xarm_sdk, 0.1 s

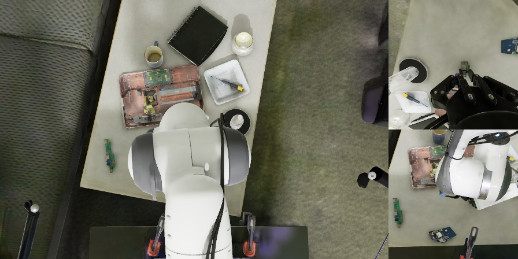R 427 39 38, 1 0 -100, -34 94 -1, 26. Camera 265 20 1470, 15 0 -99, 0 -100 0
arm.set_servo_cartesian([427.3, 39.4, 38.2, -179.6, 0.8, -160.0])
arm.set_gripper_position(248)

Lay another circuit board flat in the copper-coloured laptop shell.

arm.set_servo_cartesian([456.2, 86.5, 69.8, -179.9, 0.0, -162.6])
arm.set_gripper_position(4)
